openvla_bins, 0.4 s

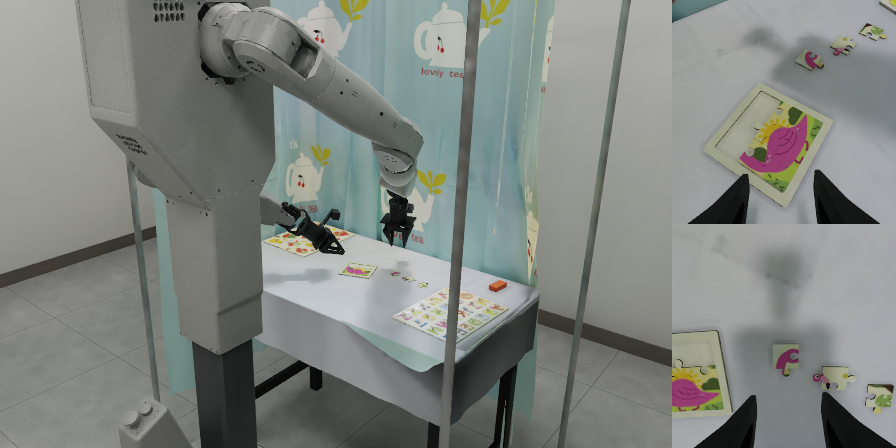R 205 63 2091, 4 87 48, 92 16 -37, 40. L 12 84 2091, 78 51 37, 21 34 -92, 39. Base. Head 0 51. Camera 883, 0 -94 -34

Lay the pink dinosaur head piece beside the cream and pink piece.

127 130 127 127 128 128 115 128 128 128 128 128 128 112 128 128 128 128 128
